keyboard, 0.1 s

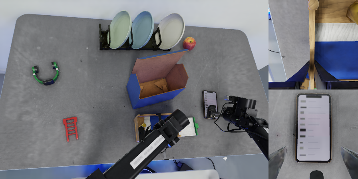R 553 797 226, 3 90 44, 100 0 -9, 89. L 248 755 89, 27 96 2, -9 0 100, 6. Camera 860, 16 92 36, 99 -17 0

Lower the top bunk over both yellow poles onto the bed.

L> z18
